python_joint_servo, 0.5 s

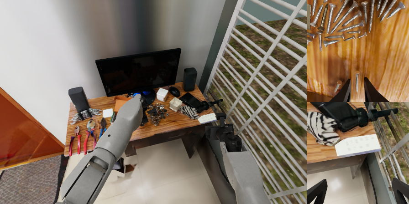R joints 7 -8 0 98 -1 -41 0, 586 -277 91, 77 -5 -63, 3 -99 12, 89. L joints 32 11 -32 -55 -58 37 77, 654 139 12, 0 0 -100, -95 -32 0, 18. Torso joints -170. Base. Camera 161 61 826, 63 0 -77, 0 -100 0
right.servo_j([0.119, -0.139, 0.004, 1.707, -0.011, -0.708, 0.009])
right.gripper.move(0.089)
left.servo_j([0.553, 0.194, -0.558, -0.962, -1.006, 0.639, 1.339])
left.gripper.move(0.018)
torso.move(-0.170)
base.move(0.000, 0.000, 0.000)

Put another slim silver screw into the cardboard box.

left.servo_j([0.554, 0.202, -0.562, -0.981, -1.004, 0.644, 1.368])
left.gripper.move(0.001)
